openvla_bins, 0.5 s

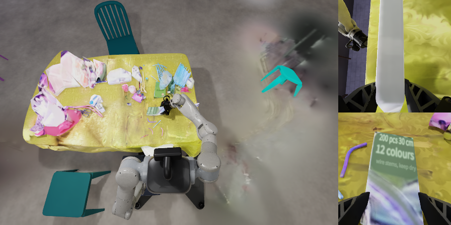R -67 -18 1345, -63 31 71, -5 -93 37, 65. L -170 366 1298, 29 -89 35, 2 37 93, 26. Camera 1275, -2 -37 -93

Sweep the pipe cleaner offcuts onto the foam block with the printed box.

127 129 130 128 128 128 73 130 127 128 128 128 128 0
